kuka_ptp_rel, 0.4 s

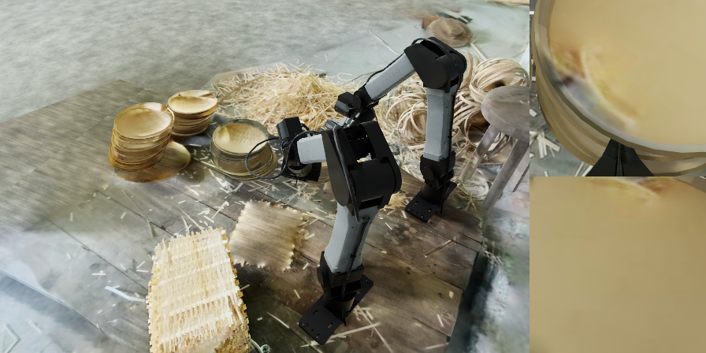R joints -8 106 53 -38 -60 -92, 302 -124 56, 10 86 -51, 99 -12 0, 97. L joints -28 89 48 -16 21 26, 293 5 80, 28 -56 -78, -88 -48 3, 0. Camera -166 633 792, 51 -52 -69, -71 -70 0

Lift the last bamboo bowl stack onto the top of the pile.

R: PTP_REL {A1 3.51, A2 -4.50, A3 14.22, A4 -13.71, A5 0.27, A6 5.95}
R: GRIP(94.1)
L: PTP_REL {A1 4.34, A2 0.88, A3 16.97, A4 -19.58, A5 2.56, A6 3.86}
